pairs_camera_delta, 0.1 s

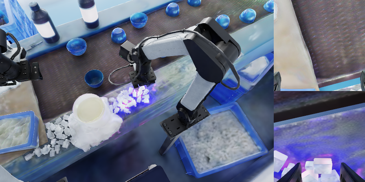R 23 -23 803, -1 48 88, 95 -27 16, 47. L -428 -45 682, -5 26 96, 97 -20 11, 97. Camera 712, 0 -49 -87

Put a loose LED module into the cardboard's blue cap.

R: position x=+0 y=+4 z=+6 rotation rx=-0.8 ry=+1.5 rz=-0.3 grip=+1 | L: position x=+0 y=+0 z=+0 rotation rx=+0.1 ry=+0.0 rz=+0.0 grip=+1
